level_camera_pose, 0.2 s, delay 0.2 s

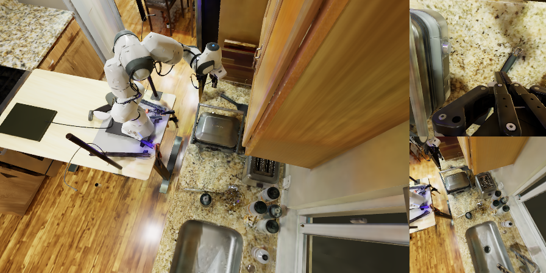R 72 1116 858, 8 100 2, 16 -4 99, 0. Camera 1355, 0 92 40, 100 0 0
R518779464508600502516496599000

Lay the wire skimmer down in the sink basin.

R517775446506600499514501599015
